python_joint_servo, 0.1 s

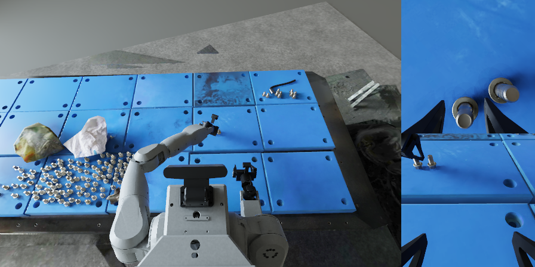R joints 31 -4 -3 125 -5 -27 0, 442 -254 159, 92 0 -40, 0 -100 0, 89. L joints 62 13 -88 -58 93 36 -27, 750 -83 92, 47 -22 -85, -42 -91 1, 39. Camera -90 -26 1371, 54 2 -84, 0 -100 -2
right.servo_j([0.543, -0.078, -0.060, 2.180, -0.089, -0.477, 0.007])
right.gripper.move(0.089)
left.servo_j([1.089, 0.224, -1.537, -1.007, 1.623, 0.634, -0.474])
left.gripper.move(0.039)

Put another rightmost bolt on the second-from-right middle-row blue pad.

right.servo_j([0.541, -0.080, -0.064, 2.178, -0.092, -0.478, 0.009])
left.servo_j([1.087, 0.227, -1.539, -1.008, 1.620, 0.628, -0.468])
